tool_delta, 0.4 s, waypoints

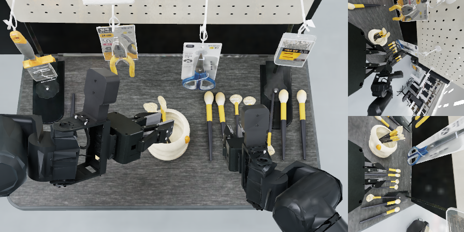R 138 1023 393, -12 67 73, 99 7 10, 19. L -25 820 330, 69 55 46, 70 -38 -60, 26. Camera 1143, 0 92 39, 100 0 0

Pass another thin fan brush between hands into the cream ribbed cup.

R473532600487490503499 L501500520500500500501
